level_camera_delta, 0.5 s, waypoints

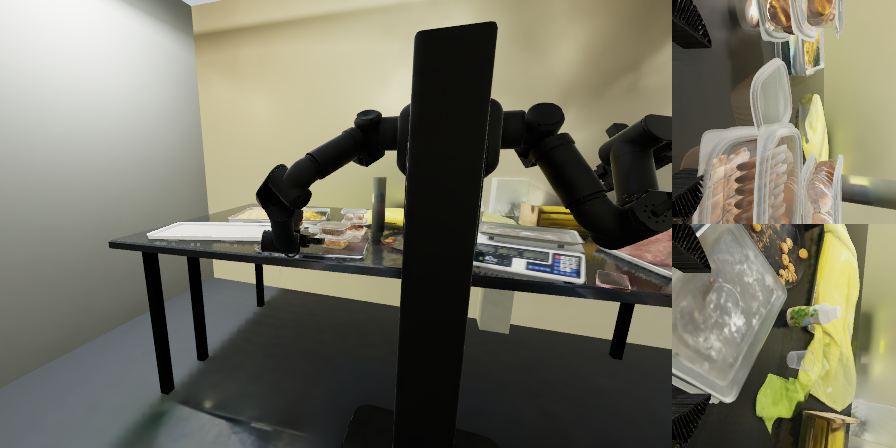R 820 103 1008, -7 57 82, 100 3 6, 105. L -106 358 1321, 33 23 92, 94 0 -34, 105. Camera 391, 0 21 98, 100 -1 0

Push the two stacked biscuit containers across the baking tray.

L482497463499500495500
